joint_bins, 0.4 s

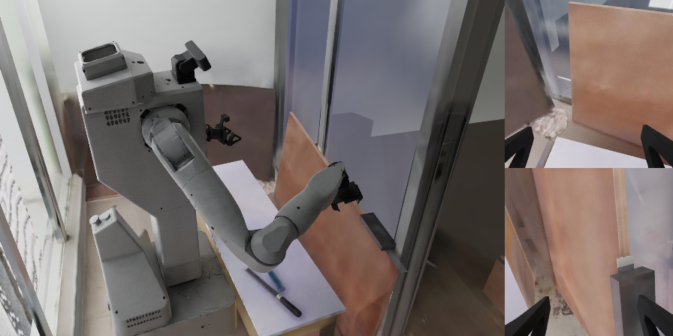R joints -30 -55 36 102 16 -40 63, 623 -298 292, 41 15 -90, 90 -24 36, 72. L joints -29 8 24 -119 16 26 4, 434 464 232, 91 22 -36, 23 -97 0, 89. Camera -225 -1433 1402, 31 77 -56, 93 -37 0

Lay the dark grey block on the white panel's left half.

107 124 144 118 139 136 148 206 128 128 128 128 128 128 128 252
